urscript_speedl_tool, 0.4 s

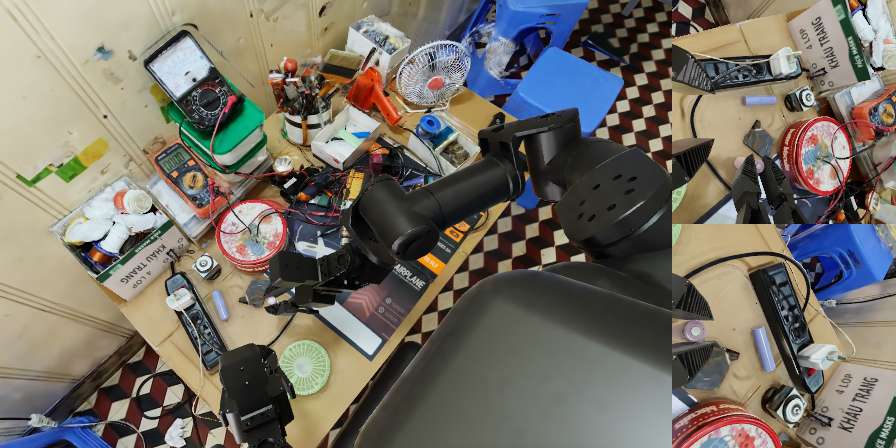R -121 774 167, -70 71 -11, -14 2 99, 18. L -144 693 55, -33 74 59, 92 13 36, 38. Camera 856, 0 92 39, 100 0 0

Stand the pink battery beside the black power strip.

speedl(in_tool([-0.024, 0.003, 0.025, -0.03, 0.02, -0.02]), a=5) # right
rq_move(255) # right
speedl(in_tool([0.000, 0.003, -0.002, -0.01, 0.01, -0.01]), a=5) # left
rq_move(151) # left
